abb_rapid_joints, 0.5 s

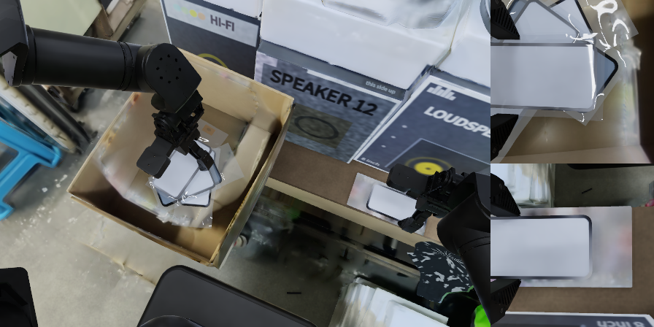R joints -45 -37 62 -63 20 22 69, 510 -302 16, 0 1 -100, 100 0 0, 76. L joints 78 135 45 -90 -35 -41 -38, 388 270 106, 1 -1 -100, 15 99 0, 90. Camera 164 16 913, 31 13 -94, 40 -92 0
T_ROB_R: MoveAbsJ [-44.9,-37.1,61.7,-62.8,20.0,22.1,69.2], vmax, fine, tool0;
T_ROB_R: g_MoveTo 76.2;
T_ROB_L: MoveAbsJ [77.8,135.5,45.4,-90.4,-35.1,-41.0,-38.0], vmax, fine, tool0;
T_ROB_L: g_MoveTo 90.2;

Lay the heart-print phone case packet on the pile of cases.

T_ROB_R: MoveAbsJ [-44.8,-37.2,61.8,-63.5,20.3,22.6,69.1], vmax, fine, tool0;
T_ROB_R: g_MoveTo 89.7;
T_ROB_L: MoveAbsJ [77.8,135.2,45.5,-90.5,-35.3,-41.0,-37.7], vmax, fine, tool0;
T_ROB_L: g_MoveTo 62.5;
